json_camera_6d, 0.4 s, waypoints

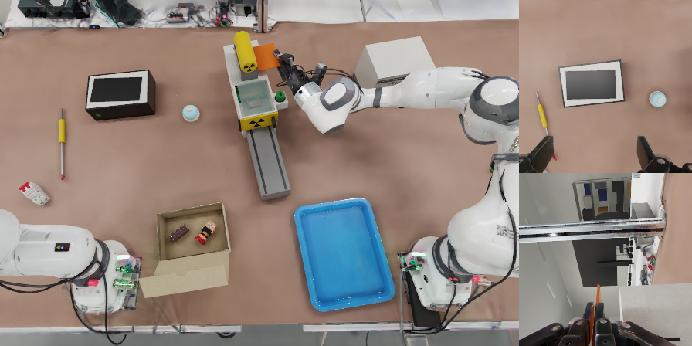R 59 -420 1095, -54 -80 27, -3 34 94, 3. L -490 -418 797, 0 30 96, 100 -1 1, 84. Camera 1053, -1 -35 -94
{"right": {"position": [0.059, -0.420, 1.095], "rotation": [0.839, -0.503, 0.205, -0.029, 0.336, 0.941], "gripper": 0.003}, "left": {"position": [-0.490, -0.418, 0.797], "rotation": [-0.010, -0.955, 0.296, 1.000, -0.008, 0.007], "gripper": 0.084}}

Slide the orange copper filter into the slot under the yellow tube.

{"right": {"position": [0.047, -0.417, 1.094], "rotation": [0.837, -0.506, 0.208, -0.029, 0.338, 0.941], "gripper": 0.000}, "left": {"position": [-0.490, -0.418, 0.797], "rotation": [-0.010, -0.955, 0.296, 1.000, -0.008, 0.007], "gripper": 0.084}}
